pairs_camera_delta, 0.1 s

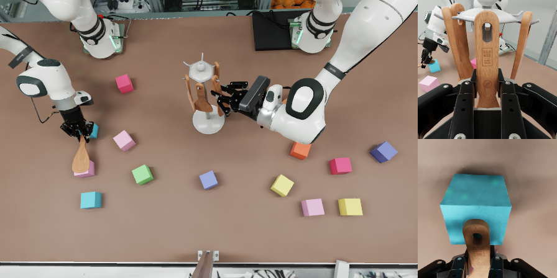R -549 5 1095, 5 79 61, 100 -4 -3, 27. L 26 -166 845, -80 -44 40, 56 -80 24, 27. Camera 1079, -3 -31 -95

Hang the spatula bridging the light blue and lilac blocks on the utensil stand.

R: position x=+0 y=+0 z=+0 rotation rx=+0.0 ry=+0.1 rz=+0.0 grip=-27 | L: position x=+0 y=+0 z=+0 rotation rx=+0.1 ry=-0.1 rz=-0.1 grip=-22
